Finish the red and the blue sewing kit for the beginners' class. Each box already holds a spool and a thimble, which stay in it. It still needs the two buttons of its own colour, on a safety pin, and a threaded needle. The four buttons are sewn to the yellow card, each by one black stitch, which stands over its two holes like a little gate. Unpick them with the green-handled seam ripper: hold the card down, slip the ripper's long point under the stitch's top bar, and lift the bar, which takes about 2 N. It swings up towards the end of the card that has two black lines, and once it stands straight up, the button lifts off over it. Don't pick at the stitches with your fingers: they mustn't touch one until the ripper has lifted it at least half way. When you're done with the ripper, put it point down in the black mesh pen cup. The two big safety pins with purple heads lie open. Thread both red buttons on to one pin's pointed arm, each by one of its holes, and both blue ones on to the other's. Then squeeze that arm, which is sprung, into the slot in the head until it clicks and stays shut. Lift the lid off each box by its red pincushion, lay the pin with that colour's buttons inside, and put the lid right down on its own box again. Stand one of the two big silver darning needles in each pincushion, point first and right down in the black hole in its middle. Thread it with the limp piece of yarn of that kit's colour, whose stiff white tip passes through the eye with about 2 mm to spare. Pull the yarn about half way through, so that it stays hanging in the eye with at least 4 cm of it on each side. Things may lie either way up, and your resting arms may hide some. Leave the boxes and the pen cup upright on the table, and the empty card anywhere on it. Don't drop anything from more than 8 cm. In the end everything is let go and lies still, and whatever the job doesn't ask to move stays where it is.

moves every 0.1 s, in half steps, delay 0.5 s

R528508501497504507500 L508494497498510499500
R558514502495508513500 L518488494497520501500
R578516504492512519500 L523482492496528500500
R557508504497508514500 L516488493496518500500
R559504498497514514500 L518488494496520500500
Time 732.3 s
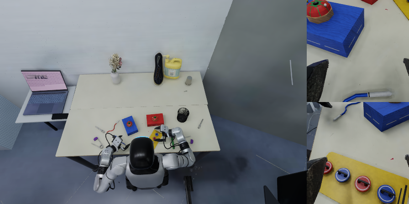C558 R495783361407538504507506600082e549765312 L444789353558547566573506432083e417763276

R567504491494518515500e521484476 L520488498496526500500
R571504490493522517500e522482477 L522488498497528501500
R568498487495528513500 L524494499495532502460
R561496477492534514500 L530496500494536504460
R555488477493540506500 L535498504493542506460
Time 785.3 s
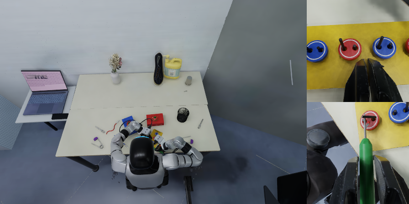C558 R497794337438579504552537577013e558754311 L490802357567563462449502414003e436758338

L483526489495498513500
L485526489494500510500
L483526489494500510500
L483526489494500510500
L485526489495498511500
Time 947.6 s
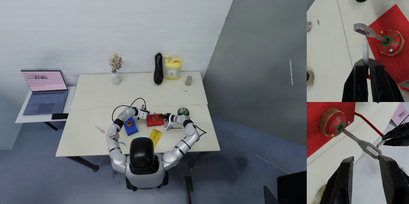C558 R505770390423548542441421482024e550722336 L488771398577558528478564426005e432740345

R493494495476530531500
R493494495477530530500
R495494496475530529500
R493494495474530531500
R496496494474530531500
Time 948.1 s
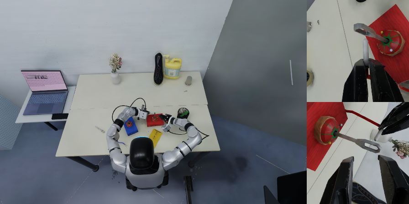C558 R505769389425541552457410508024e553723333 L488771398577558528478564426005e432740345

R497496492474530531500
R496496494475530529500
R494496493475530529500
R495498491475530529500e510508487
R495500491483518521500e508510490
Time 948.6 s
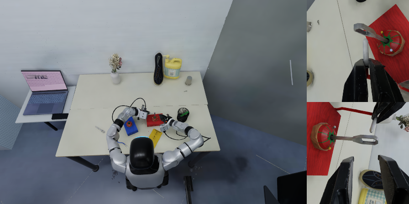C558 R505768389431536562477407529024e555723330 L488771398577558528478564426005e432740345

R493494495493508512500
R490490498
R492496494
R492496494
R492496494
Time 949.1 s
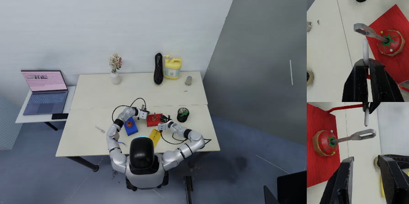C558 R506768388440535572506412548024e557723327 L488771398577558528478564426005e432740345

R495498496
hold
hold
hold
hold
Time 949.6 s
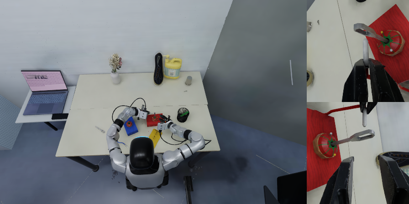C558 R505767388441535573510413549024e557724327 L488771398577558528478564426005e432740345

hold
L504502502500502500496
L507504505500504500496
L510504502
L509502499
L505500498
L505500498
hold
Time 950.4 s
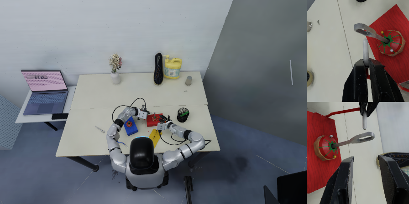C558 R504767388440534573510414549024e557724327 L488771398577558528478564426005e432740345

hold
hold
hold
hold
hold
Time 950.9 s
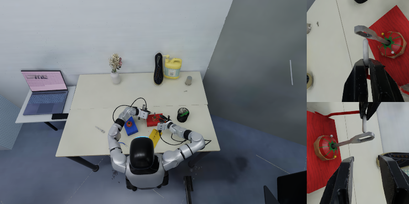C558 R505767388440534573510414549024e557724327 L489772399577558526477564426005e435740345

R489508517 L505500498
R479514530 L508500497
R483512530 L507500499500498500496
R494508530503506499500 L507500499
R493506527 L505500498499496502496
R492504525 L503500499
R495502524 L505500498
R494502521 L510500497
R494502521 L512502496
R498500516 L507502499
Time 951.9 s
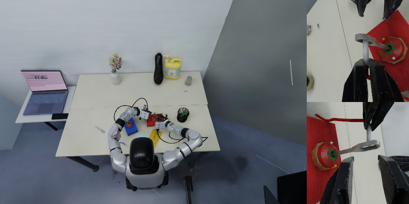C558 R500769392440535572510414550024e554726331 L491771398577558527478564426005e435740345

R500498511 L510502497
R502498505 L512500496
R502498505 L516502493
R502496505 L510502496
R502496505 L505502498
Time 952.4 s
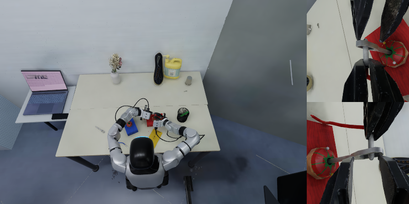C558 R498771395440535572511414550024e552728335 L493771398576558528478564426005e434740345

hold
hold
hold
hold
R498498499500500500477
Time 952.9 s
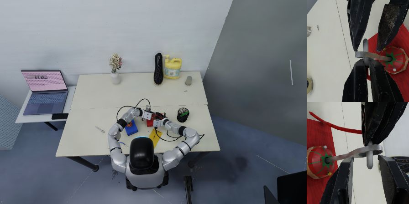C558 R498771396441535573511414550024e551729335 L495771397576558528478564426005e435740346

R498498499500500500477
R498500499500500500490
hold
hold
hold
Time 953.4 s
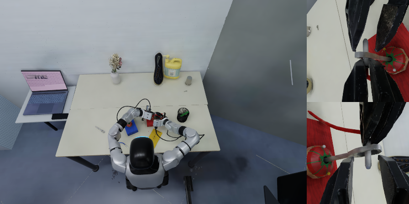C558 R498771396441534573511414549017e551729335 L495771397576558528478564426005e435740346

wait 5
L500498500501500498518
L500498500501500498518
L500500500501500498513
hold
hold
L497502501
hold
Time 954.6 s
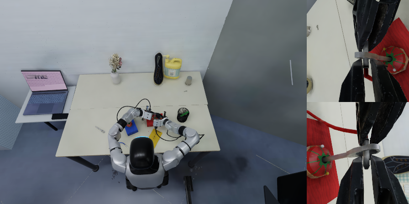C558 R498771397441534573511413549005e551728335 L495771397576558528478564426014e435740346

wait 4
R515500495 L483484495
R530500491 L468466489
R540504486 L460454481
R540506486 L465450479
R525504491 L486462481
R529508492 L500478489
R536516491 L506490496
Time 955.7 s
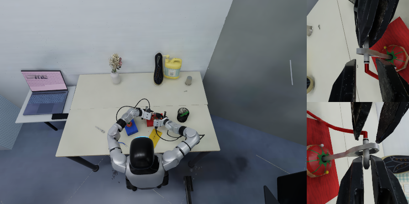C558 R500770396441534574511414549005e552728334 L493770397576558529479564426021e433740345

R531514493 L502492501
R526514495 L502492501
R523516496 L502492501
R528520496 L502494501
R520514499 L502496501
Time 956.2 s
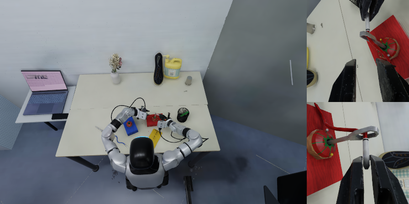C558 R506771393440534573511414550005e555728331 L487764394576558528479564426021e426736343

R513512501
R508516501
R506520500
R506522500
R506522500
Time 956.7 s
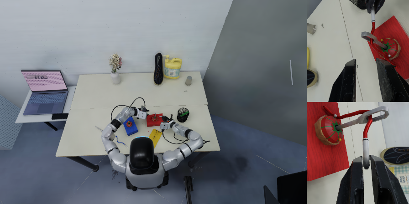C558 R510774392440534573511414550005e556729329 L487763394576558528479564426021e426736343

R508516501
R508510501
R508506501
R506506500
R506506500
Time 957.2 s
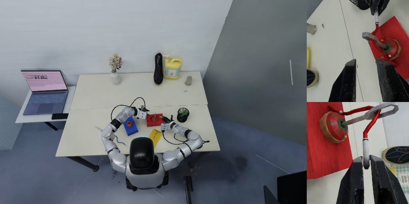C558 R510777392440534573511414549005e555730330 L487763394577558528479564426021e426736343

R506506500
R504504500
hold
hold
hold
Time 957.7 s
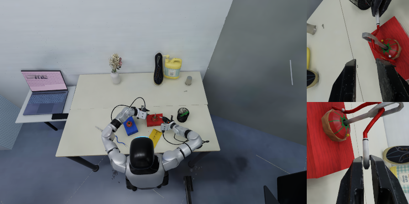C558 R511778392440534573511414549005e555731330 L487763394577558528479564426021e426736343

hold
R500500500500500500520 L470504494501498513500
R500500500500500500520 L439508490500496526500
R500500500500500500514 L431512489500494530500
L431520485497496533500
L424522486498494536500
L429520488500494532500
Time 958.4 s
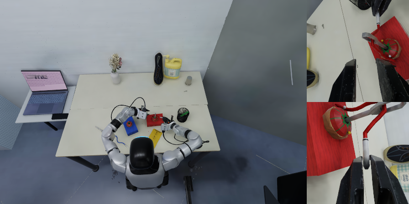C558 R511778392441534573511414549008e555731330 L487763394576558528479564426021e425735342

R514494486 L428524486500494532500
R528488473 L422524485499494534500
R531488467 L425522489500494532500
R524488462 L424524490500494532500
R527486461 L418528488499494534500
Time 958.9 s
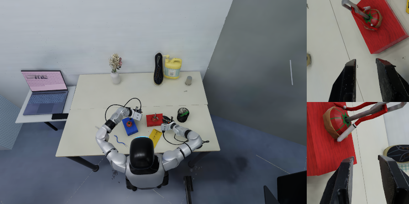C558 R511778392441534573511414549024e556731330 L472764392561573531468558425021e419730338

R528486464 L422526490499494534500
R511494474 L422526490499494534500
R497500486 L418528488501494535500
R496502494 L420528489500492532500e482506480
R500502496 L419530486499494534500e484510481
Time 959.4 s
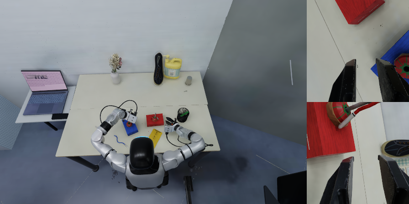C558 R518776387442534574510413549024e558728325 L457767389543585532458550424021e414727334

R500502496 L418532488499494534500
L419526493502492533500
L418530488501492535500
L414538484498494536500
L415536485499492534500
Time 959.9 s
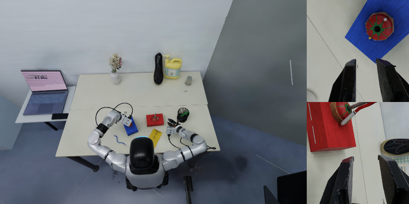C558 R521775384441534573510413549024e560726322 L441772386521592533450539422021e410726330

L415538485499492534500
L414540484499492534500
L414540484499492534500
L414540484499492534500
L411540485498492536500
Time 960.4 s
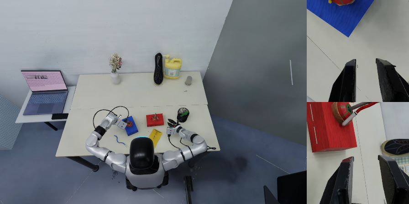C558 R521775383441534573511414549024e560726322 L426777384498594534445527421021e408727326

L415536485499492534500
L436526487498494525500
L449524488500496522500
L451524488499496519500
L451524488499496519500
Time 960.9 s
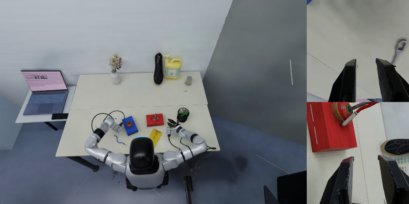C558 R521775383441534573511414549024e560726322 L411784381476591534443515419021e407728324

L457520489499496517500
L461518489498496514500
L467516491499496513500
L470516490497498512500
L470514490497498512500
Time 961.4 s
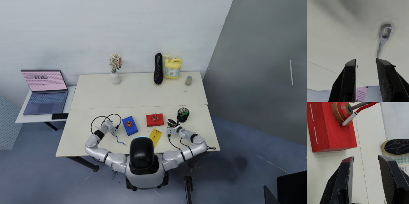C558 R521775383441534573511414549024e560726322 L400789380461586533444506417021e406730324

L470514490497498512500
L472514489497498512500
L477512488498498510500
L480508490499498508500
L484508491498498506500
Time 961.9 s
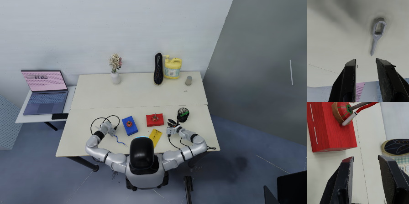C558 R521775383441534573511414549024e560726322 L395791379455583533445503417021e406731324

L487508490
L485508489
L485508489
L488504493
L492502494
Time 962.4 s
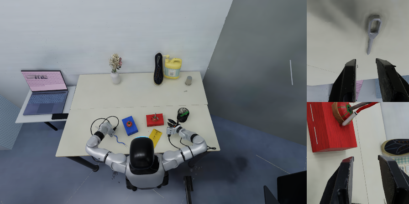C558 R521775383441534573511414549024e560726322 L393792379452582533445501416021e406732324

L495500496
hold
hold
hold
hold
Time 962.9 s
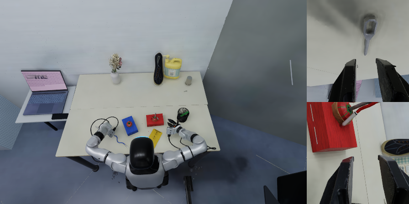C558 R521775383441534573511414549024e560726322 L392793378451581532445500416021e406732324

L484512508
L470522516500502500500
L470520516
L474520511
L481522510
L482522508
L486514507
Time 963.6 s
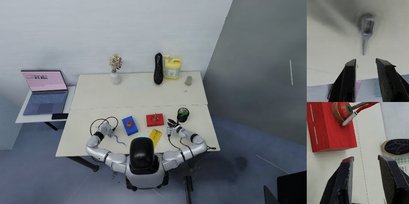C558 R521775383441534573511414549024e560726322 L391793378451581531445499416021e406732324

L492514503
L497516501
L498518499
L499516502
L497516501
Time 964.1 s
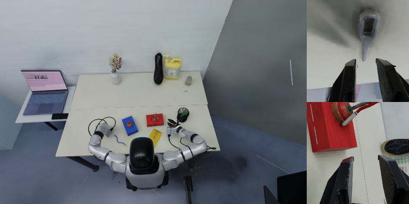C558 R521775383441534573511414549024e560726322 L385798381451581532445499417021e408736327

L499510502
L499504502
L501504498
L501504498
L501504498
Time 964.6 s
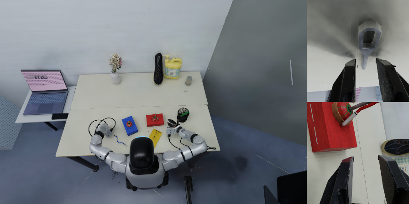C558 R521775383441534573511414549024e560726322 L385802381451581532445499417021e409738328

L501504498
L501504498
L501504498
L503504499
L503504499
L503504497
L503502497498502499479
L503502497498502499479
L502502496498502499491
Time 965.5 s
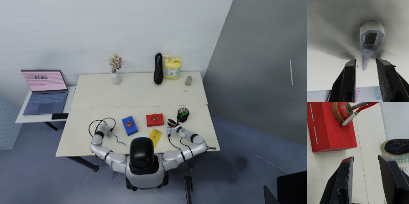C558 R521775383441534573511414549024e560726322 L384802381450581532445500416021e410739328

L500502496
L500500496
hold
hold
hold
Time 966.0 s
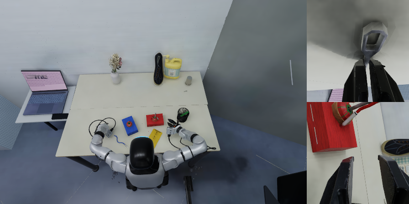C558 R521775383441534573511414549024e560726322 L385802382451581533444500417005e410739328

hold
R472490495500494496500 L504472500499498497496
R444478488500486489500 L508444501500498496496
R429474484502484486500 L514424508503498493496
R424478486502480486500 L531426515505496483496
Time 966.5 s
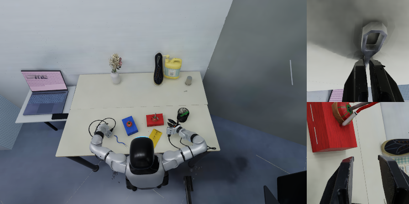C558 R521775383441534573511414549024e560726322 L385802382451581533444500417005e409738328

R420480489502476486500 L546438514504492474496
R421480492503476488500 L554448516504492469496
R417484496503476493500 L552448515504490469496
R416490500502474494500 L553448513505490467496
R420490506502476494500 L551450512506488470496
R423490509503478499500 L550452510506488470496
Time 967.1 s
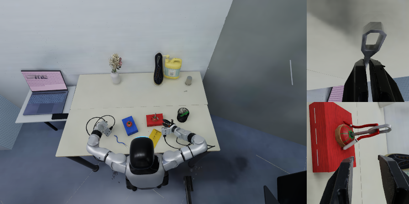C558 R509771381436538567500413550024e559724322 L387792380455584529445500416005e407732326

R424490516503480503500e469522544 L552452510505488467496
R423490514502480505500e467526543 L546452510505486467496
R421484513501482507500 L547454511505486467496
R419484512501482509500 L545456507505486467496
R420486510499484508500 L543456507504486469496
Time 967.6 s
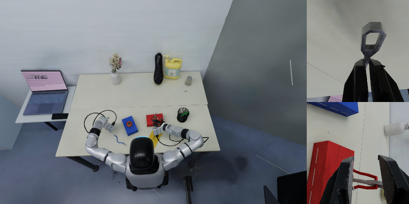C558 R490769379426542553486414549024e555725331 L397784380471593525453509412005e407728325

R423482514500486511500 L545458507504486469496
R421480513500486511500 L546458508504484469496
R422480511500486511500 L545462507504484469496
R449480509501492507500 L549460507502482464496
R480480511 L553458507501482460496
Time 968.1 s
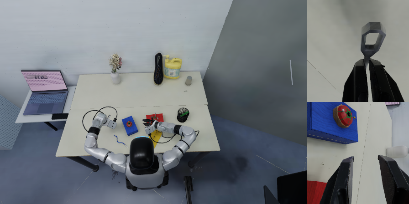C558 R473770380417540540482414548024e546730340 L406778379490597520463515408005e407726324

R494482510 L557458508501480455496
R495484507 L557460508499478454496
R495484507 L556464510497478454496
R494484504 L556470510495478455496
R494488504 L556474512495478455496
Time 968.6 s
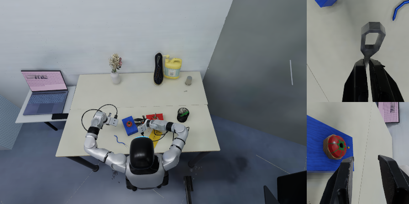C558 R459769380412536530482415549024e536734346 L415773378508598517477519404005e407725324

R497492503 L557476513495480455496
R499496502 L556480516495480455497
L554482520495480455496
L553484524495478455496
L553484528495478455497
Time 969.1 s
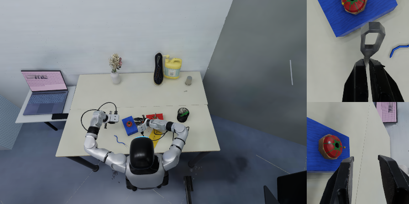C558 R458768381412535531483414548024e536734346 L425768377535592515498517402005e407725324

L551486529494480456497
L542486528496484462496
L533486524498486467497
L526490521501490477496
L518494518502492484496
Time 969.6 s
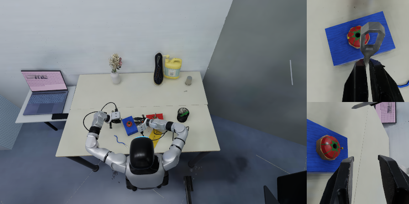C558 R458767381411535531483414548024e536734346 L436769379559579515516507402005e407728326

L515496517503494488496
L514496514503496488496
L514496514503496488496
L512496513505496489496
L510490513504496491496
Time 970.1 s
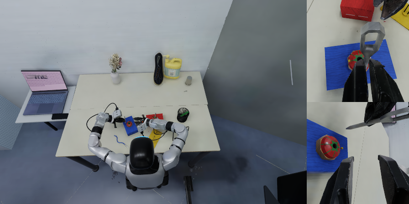C558 R458767381411535531483414548024e536734346 L443770382573566518526497403005e409733328

L508486512505496493497
L508482512504498495497
L507482509504498495496
L507482509504498495496
L507482509504498495496
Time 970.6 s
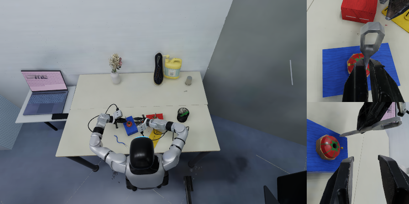C558 R458767381411535531483414548024e536734346 L445774383576562518527494404005e410736329

L503486508
L502490505
L503494503
L501496503
hold
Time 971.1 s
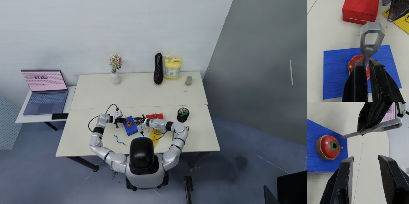C558 R458767381411535531483414548024e536734346 L445773384577561519528495404005e410736329

hold
hold
hold
L507508499504498502496
L512512498505498504496
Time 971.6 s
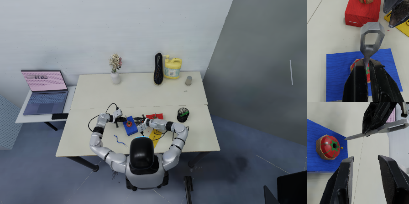C558 R458767381411535531483414548024e536734346 L446772385577560521529496404005e410736329

L515514495505498504496
L508516497
L502522496
L499516497
L500518496
L497520497
L497518497
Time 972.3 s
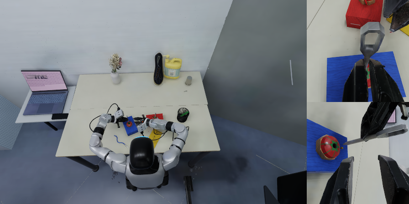C558 R458767381411535531483414548024e536734346 L448773385577560523530499405005e410736329

L497512497
L497508497
L497508497
L496508498
L497508497
